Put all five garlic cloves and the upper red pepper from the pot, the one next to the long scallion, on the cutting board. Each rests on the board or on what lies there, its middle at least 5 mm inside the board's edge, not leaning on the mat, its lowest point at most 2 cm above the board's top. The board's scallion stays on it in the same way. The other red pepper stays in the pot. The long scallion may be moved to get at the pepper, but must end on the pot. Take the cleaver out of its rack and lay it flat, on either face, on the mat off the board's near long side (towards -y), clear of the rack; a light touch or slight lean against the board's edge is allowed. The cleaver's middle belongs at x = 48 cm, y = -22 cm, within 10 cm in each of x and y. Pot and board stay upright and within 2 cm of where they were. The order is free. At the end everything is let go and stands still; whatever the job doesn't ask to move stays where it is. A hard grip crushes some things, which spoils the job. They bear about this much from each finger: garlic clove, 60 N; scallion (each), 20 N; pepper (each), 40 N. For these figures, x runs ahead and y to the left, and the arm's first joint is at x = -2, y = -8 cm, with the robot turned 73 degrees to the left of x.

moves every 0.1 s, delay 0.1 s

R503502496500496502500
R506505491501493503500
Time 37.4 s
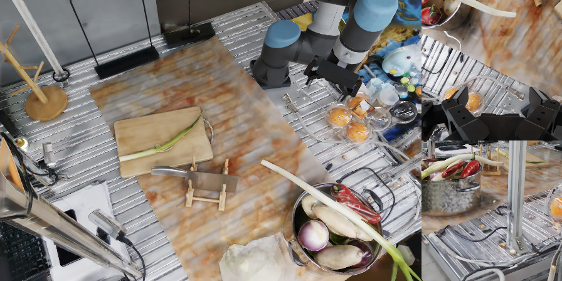C563 R586678380499600500413499550085

R514511481501484507493
R520516471501477511493
R530523458500467516485
R537528448499459520485
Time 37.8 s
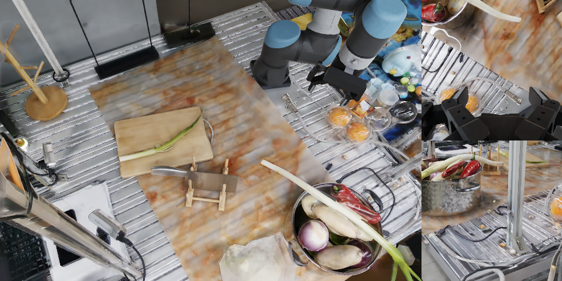C563 R588680376494600500409494540082

R543533440496454523483
R547535435494450524484
R550537432491449525483
R552538430489448525484
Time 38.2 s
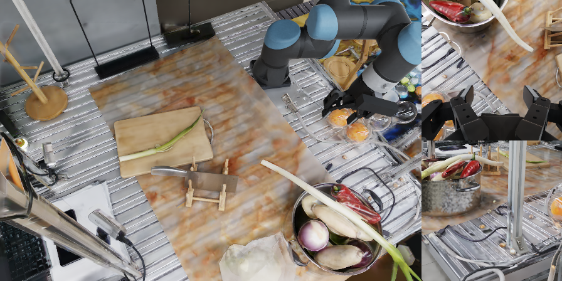C563 R597687362477597493403478506067

R553538431487448524483
R552539432486447522484
R550537435484447520484
R548536438483446518486
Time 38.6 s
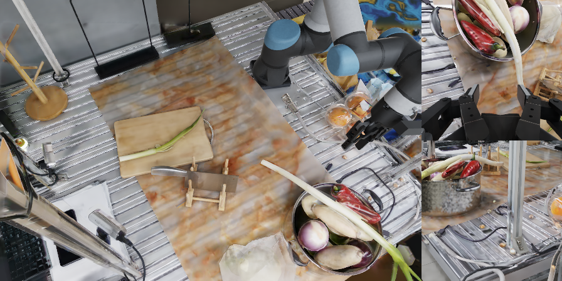C563 R609695344467589470415458469051

R546535441483446515485
R543535444482446513488
R537537446484451510489
R531540447486457508491
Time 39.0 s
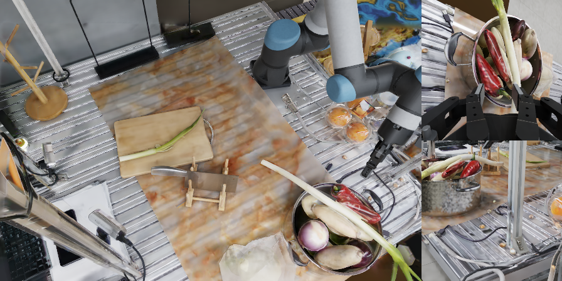C563 R619703328475579445442442443037

R520537456490469505495
R512534464493479504500
R506525476496488502500
R502517486498494501500
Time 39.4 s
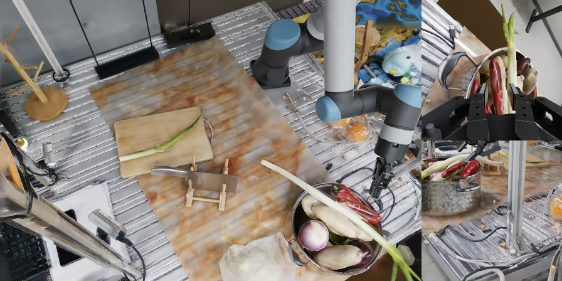C563 R625711317489572432463433435030

R500511493
R499506497
R499504499
R499503500
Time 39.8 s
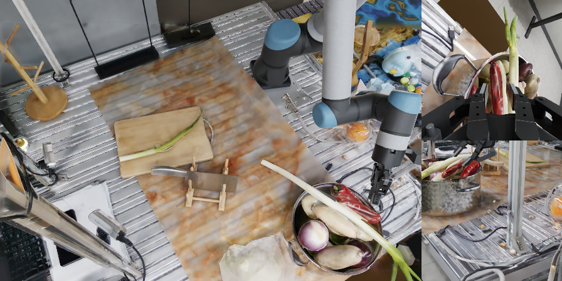C563 R626714314492571430466432435030

R499503500
R499502500
hold
hold
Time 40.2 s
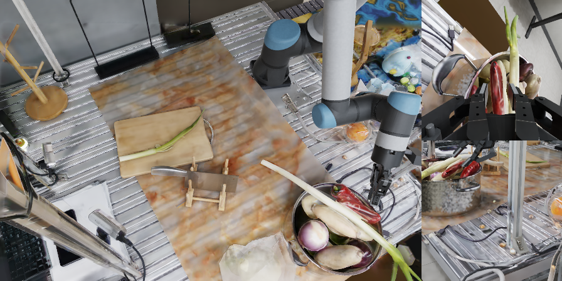C563 R626715314492571430466432435030

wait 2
R499506495
R499511490
R498519483
R498523477
R497523476
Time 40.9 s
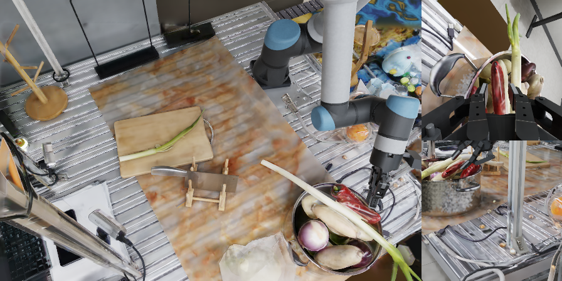C563 R625717312491572431466433435030

R498522477
R498518480
R498514484
R499509488
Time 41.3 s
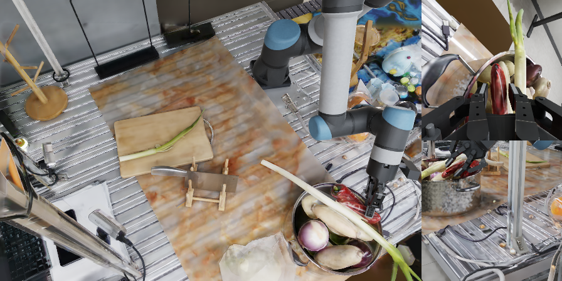C563 R624724307491572431466433434030

R500505492
R500502495
R500501497
R500501498500500500470
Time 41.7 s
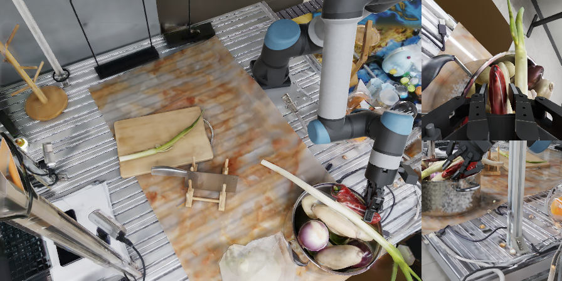C563 R624725305491571431466432435030

R501501499501500500470
R501500499501500500470
hold
R501492502500500500477
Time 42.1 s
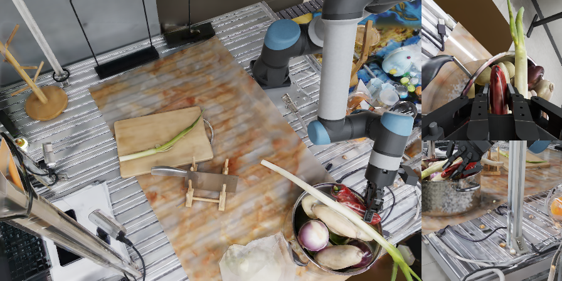C563 R624725305491572431466433434022

R502484504500500500478
R504467509500500500478
R506452512
R507449513
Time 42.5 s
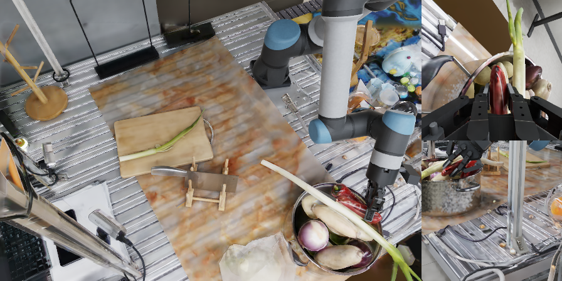C563 R624721306491572432466433434022

R507450513
R506462509
R504473506
R503482504
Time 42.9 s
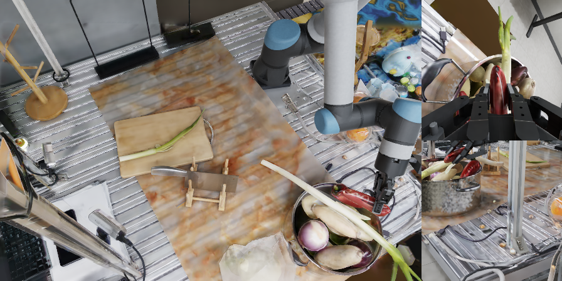C563 R625712308491573432466433434022

R502488502
R502491502
R502494501
R501496501
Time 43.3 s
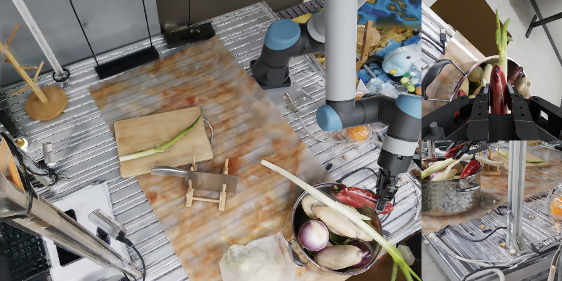C563 R626709309491572432466433434022

hold
hold
hold
hold
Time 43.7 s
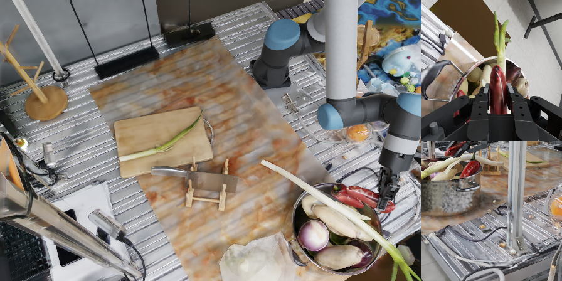C563 R626708309491572431466433434022

R500502500
R500502500
R500503500
R500503500
R500503500
R500502500
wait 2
R495496502500501500490
R490491503500503500490
R473485508501509499490
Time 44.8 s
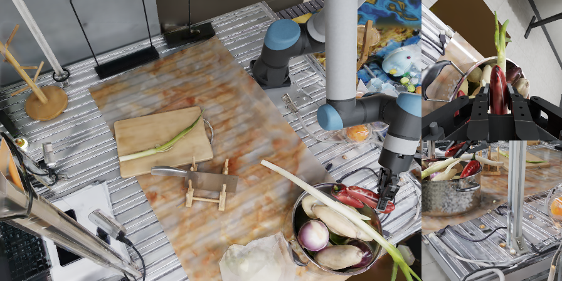C563 R626709309491572431466433434022

R457480513502515499490
R435477519503523497490
R418475524504529497490
R406477529504533496490
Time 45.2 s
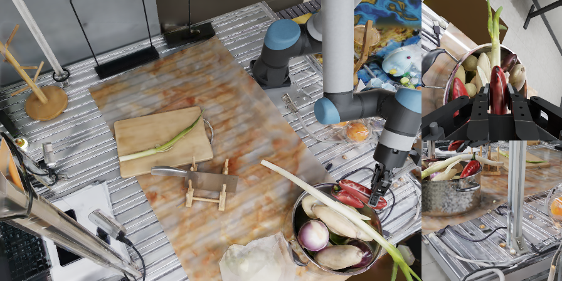C563 R617705312485573434458434437022

R398480532504536495490
R395486536504537495490
R393491538503538494490
R393498540503539494490
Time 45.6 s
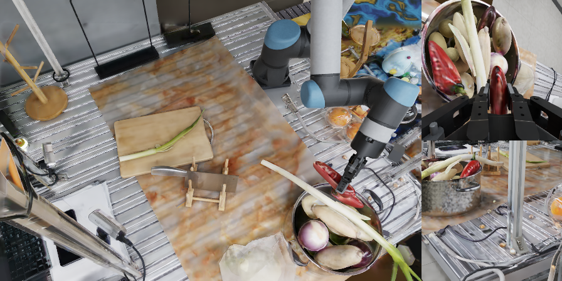C563 R594701319470577443439439449022

R393503542502539494490
R394509543502539494490
R395512544501538494490
R396516545501538493490
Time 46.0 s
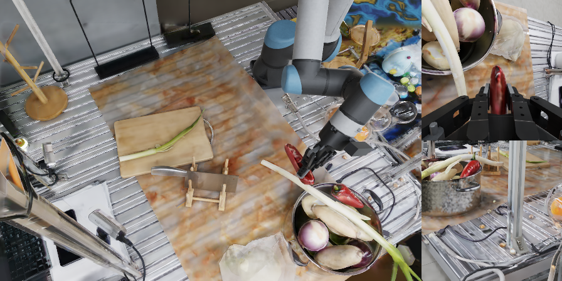C563 R569702329458580457423443470021

R397519546500538493490
R398522546500538493490
R399524547499538494490
R400525547499538494490
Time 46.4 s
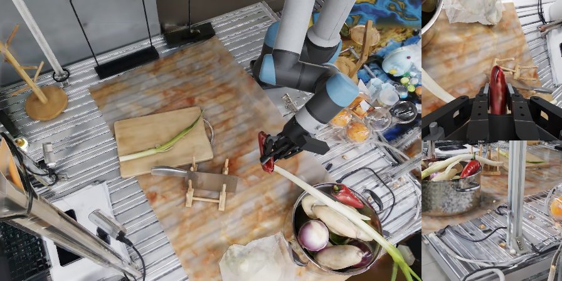C563 R545707340451583472415448496021

R401526547498537494490
R401528546498537494490
R401529546497537494490
R401530546497537494490
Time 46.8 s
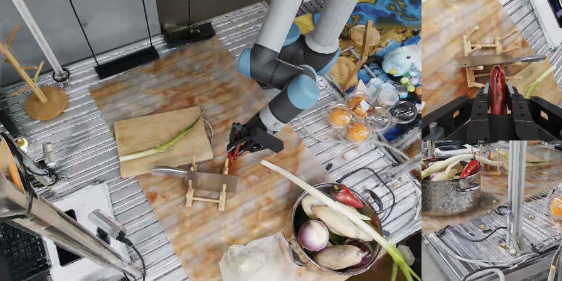C563 R521713352449585486415452523021

R401531546496537495490
R401531545496537495490
R401531544496537495490
R401532543495537496490
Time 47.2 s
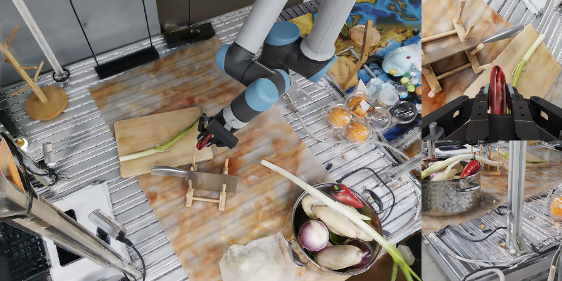C563 R498721363451587500424457549021

R401532542495537496490
R401534541494537497490
R401536541494537497490
R404539539494536498490
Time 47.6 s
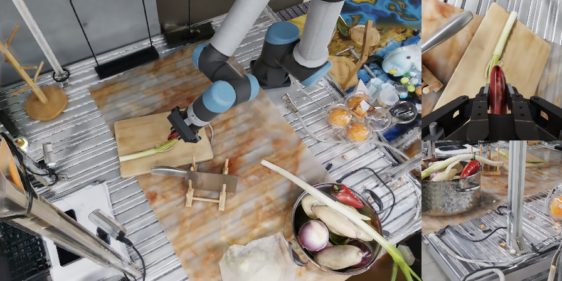C563 R472730375456589512444462574021

R407542538494534498490
R420543532495529499490
R433543527495525499490
R451538520497518499490
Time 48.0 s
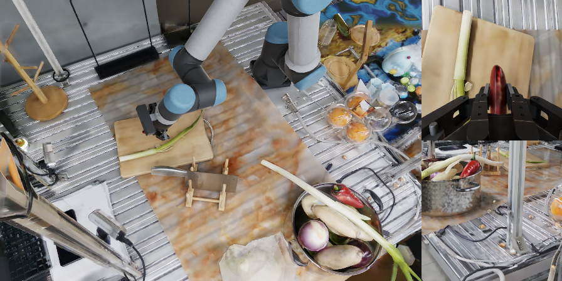C563 R454739383461590519463466587021

R465534514497513500490
R477527509498508500490
R485521506499505500490
R491514503
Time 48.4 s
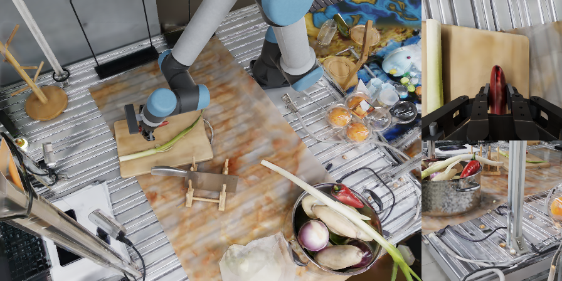C563 R445749387465591521474469591021

R494508502
R496503501500501501518
R496499501500500501518
R498496497500500501540
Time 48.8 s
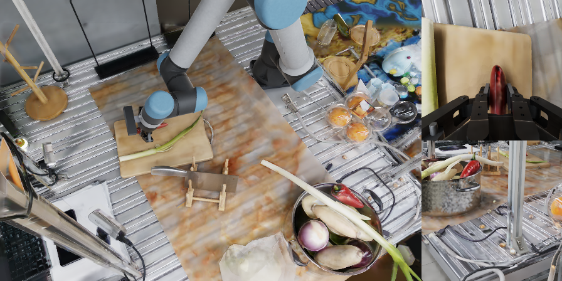C563 R444751388465591522475469592021

R500494492499500501540
R500494492499500500538
R501495493500500500525
R500496495500500500513
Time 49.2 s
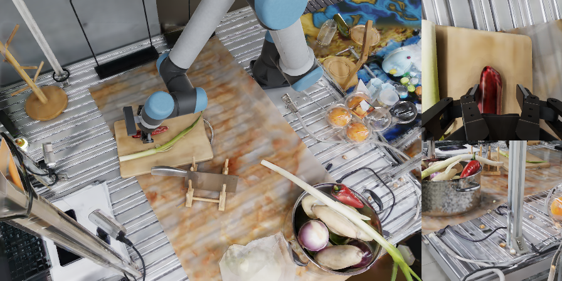C563 R444750387465591522475469592056

R500496497
R500496498
R500496498
R500497498
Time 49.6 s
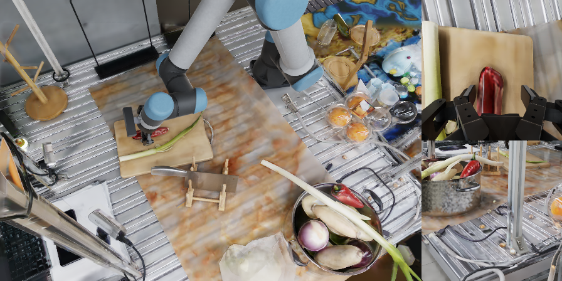C563 R444750386465591522475469592064

R499497498
R499498499
hold
hold
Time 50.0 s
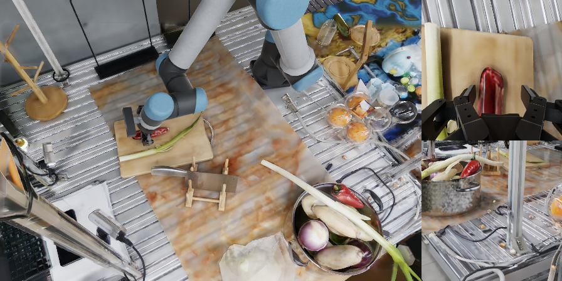C563 R444750386465591522475469592064

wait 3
R502493500
R504486500
R516474498499498500500
R529464496498497500500
R552460493497494501500
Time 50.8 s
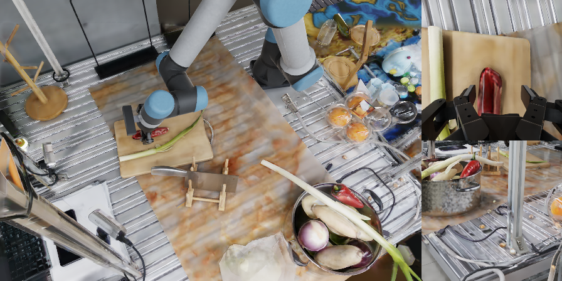C563 R445746385464591521475469592064

R572459490496491501500
R588465487495489501495
R599470486495488501495
R606477486494487501493
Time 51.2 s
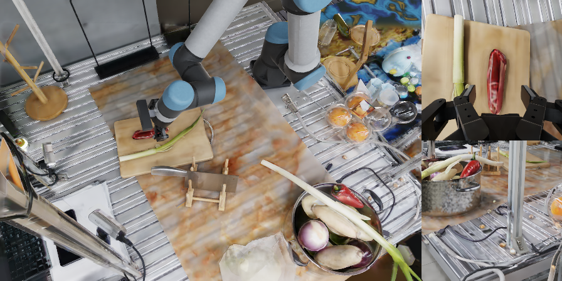C563 R459736383462591516470471591064

R609481486494486501490
R611486486494486501494
R612489486493486500495
R612492487493485500495
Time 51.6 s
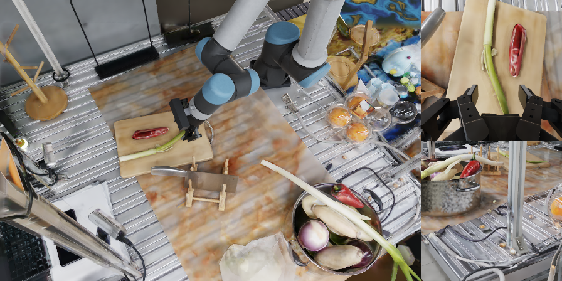C563 R484730378459591507460475588056

R612494488493485500500
R613496489493485500500
R613498489493485500500
R613500489493485499495
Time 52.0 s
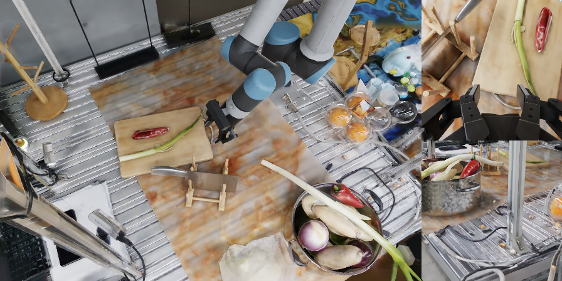C563 R511728373458591496450480584052

R613501490493485499495
R613503489493485499493
R612504488493485499490
R612506486493485499494
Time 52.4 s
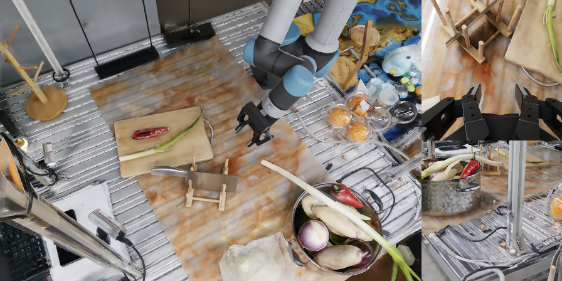C563 R538728369460590486439485578048

R612507485493486499495
R611509483493486499495
R611511481494487498500
R610513478494488498500
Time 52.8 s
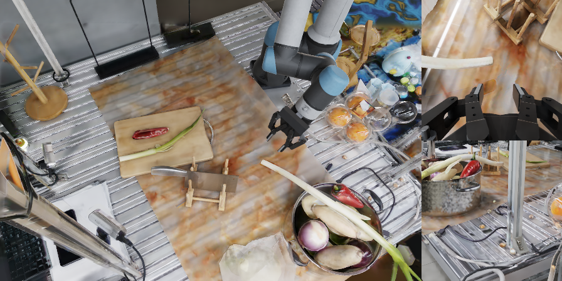C563 R564729364462589475430490571042

R610514476495488498500
R609516473495489498500
R608518471495489499500
R607522469495489499495
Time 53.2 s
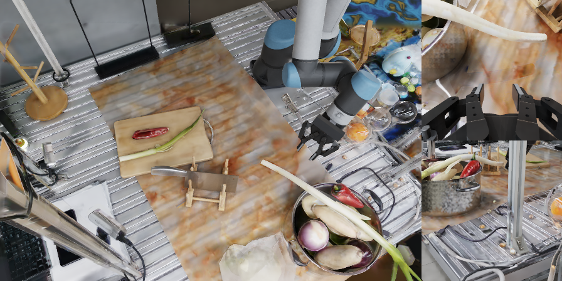C563 R590731357467588467423495564041

R605525467495490499495
R594530467496491499494
R582534467497492498490
R559535472498494499500
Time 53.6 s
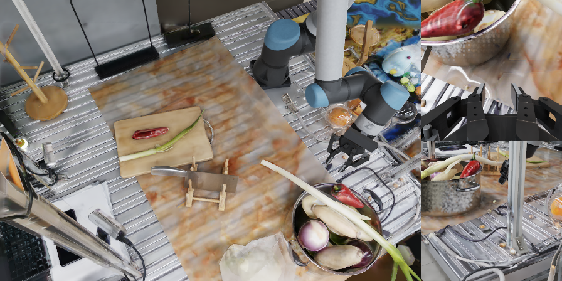C563 R614736348470587461418498557036

R540534477499495499500
R523526484
R512518491
R506512495
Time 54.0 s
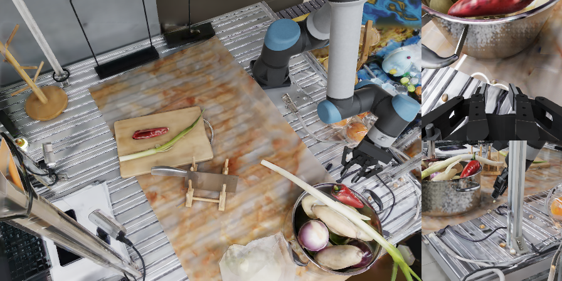C563 R626743342473587458416500554031

R503508498
R501505500
R501504501
R500503501
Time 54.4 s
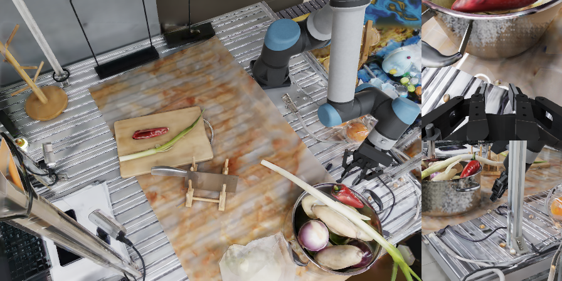C563 R626745341473587458415500553031

R500503501
hold
hold
hold
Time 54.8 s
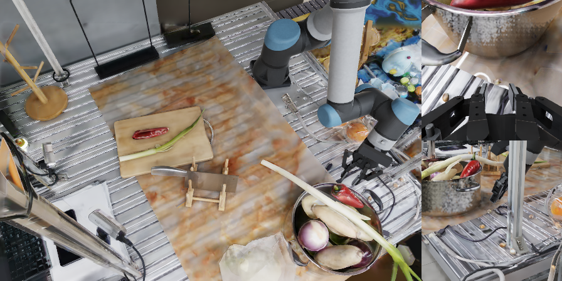C563 R627746341473587458415500553031

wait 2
R498504497
R496509494
R493519488
R489527483
R489528482
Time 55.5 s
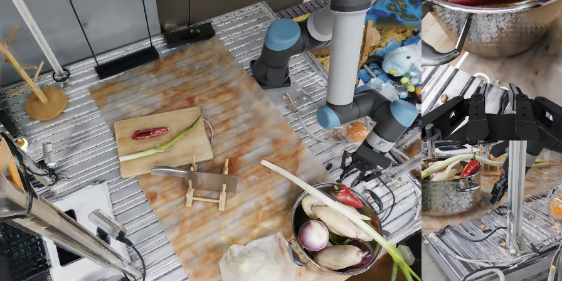C563 R626748340474587458415500553031

R489527482
R491523486
R493519490
R495513493
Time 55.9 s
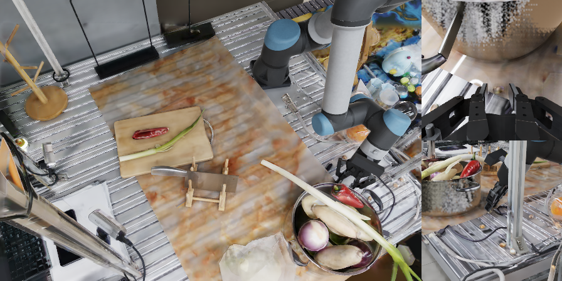C563 R624755337474587458415500553031

R497509495
R498505497
R498503497
R498501498499501500469
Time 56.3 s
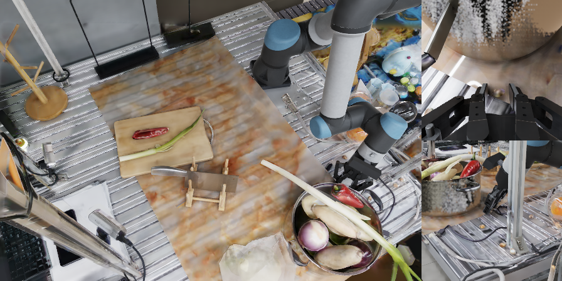C563 R623757336474587458415500553031

R498500498499501500469
R500495501500501500469
R501490504
R504481509500500500481
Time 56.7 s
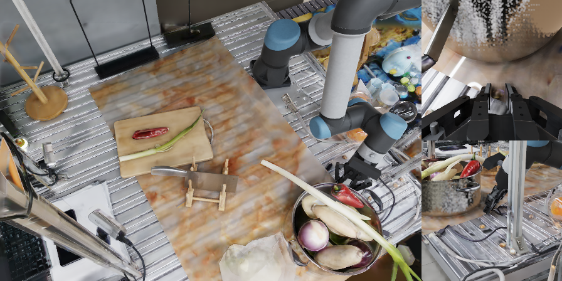C563 R623757335473587458415500553020

R507472514500500500480
R508470515500500500480
R508471515
R506478511
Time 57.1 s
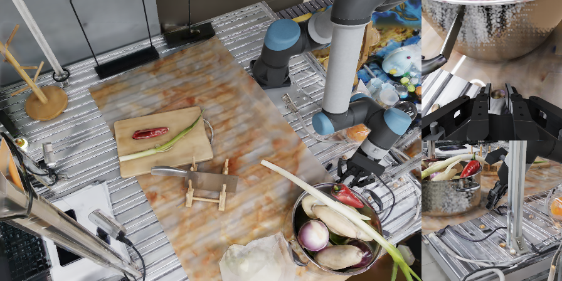C563 R624752338473587458415500553020

R505485508
R503490505
R502494504
R501496503
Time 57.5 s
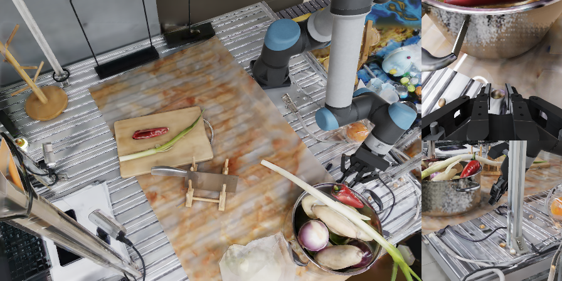C563 R625749339473587458415500553020

R501497502
R501497502
R501498502
R500499501
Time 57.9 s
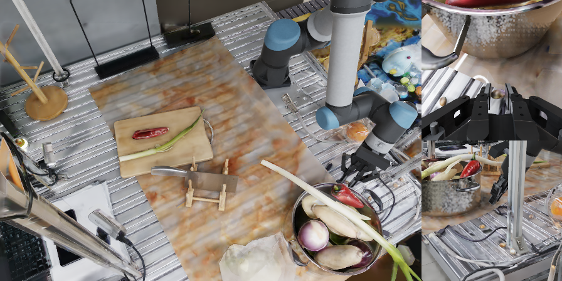C563 R626748340473587458415500553020

hold
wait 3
R498494503
R496488507
R481479514
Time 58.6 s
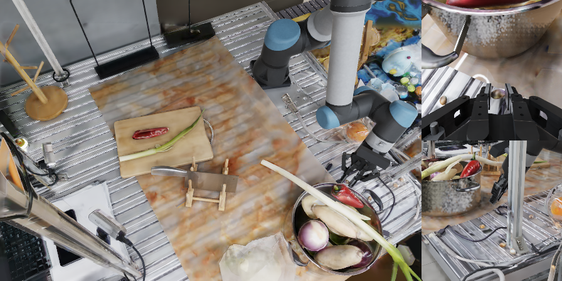C563 R626747340473587458415500553020

R467471520
R444467526
R426465530
R411467533
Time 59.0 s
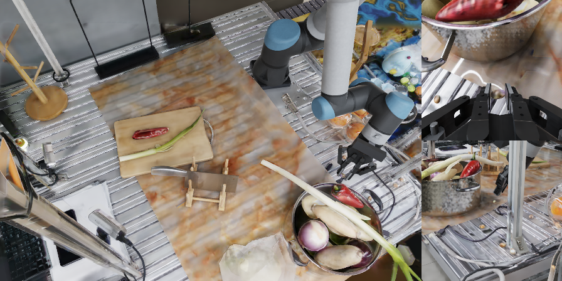C563 R619741345473587458415500553020

R403469535
R399473538
R397476540
R396480543
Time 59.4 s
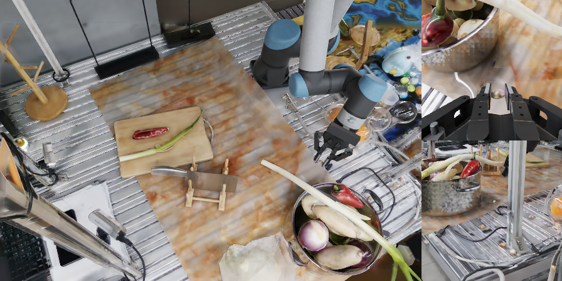C563 R597733353473587458415500553020

R396484545
R397488547
R397491548
R397494546
